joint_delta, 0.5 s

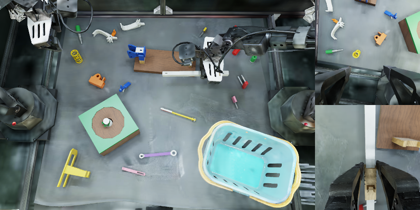R joints -26 1 33 9 44 -32, 136 -140 70, 0 22 -97, 100 1 0, 18. L joints 51 -28 30 -6 80 41, 174 307 217, 3 -16 -99, -99 -16 -1, 61. Camera -248 -5 862, 32 2 -95, 2 -100 -2

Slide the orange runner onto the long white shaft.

R448495438495556509482 L397580554526407565501
